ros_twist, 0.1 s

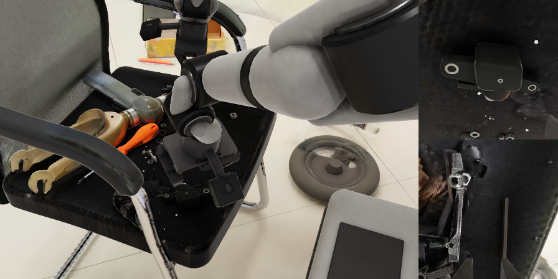R 562 -151 74, 17 -8 -98, 31 -94 13, 16. L 423 158 80, 20 -17 -96, 67 74 1, 75. Camera 205 664 652, 26 -70 -67, -94 -35 0

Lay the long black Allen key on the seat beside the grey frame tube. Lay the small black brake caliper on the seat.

right_twist: {linear: {x: -0.002, y: -0.007, z: 0.003}, angular: {x: -0.02, y: 0.02, z: -0.02}}
right_gripper: {position: 0.017}
left_twist: {linear: {x: -0.002, y: 0.000, z: 0.013}, angular: {x: 0.00, y: 0.00, z: 0.00}}
left_gripper: {position: 0.077}
